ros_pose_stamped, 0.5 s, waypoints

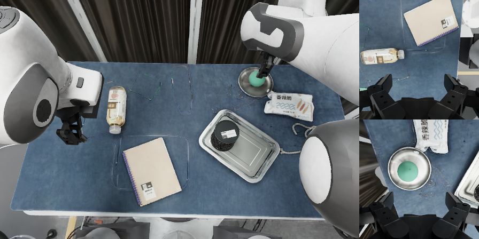R 602 -244 165, 0 3 -100, -98 22 1, 85. L 326 250 293, -3 0 -100, -100 0 3, 85. Camera 122 3 854, 36 2 -93, 5 -100 -1
right_pose: {position: {x: 0.6025, y: -0.2441, z: 0.1646}, orientation: {x: -0.625, y: 0.781, z: 0.013, w: 0.010}}
right_gripper: {position: 0.0849}
left_pose: {position: {x: 0.3258, y: 0.2500, z: 0.2930}, orientation: {x: 0.707, y: -0.707, z: -0.010, w: 0.013}}
left_gripper: {position: 0.0850}

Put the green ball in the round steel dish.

right_pose: {position: {x: 0.5927, y: -0.2493, z: 0.1702}, orientation: {x: -0.627, y: 0.779, z: 0.002, w: 0.000}}
right_gripper: {position: 0.0845}
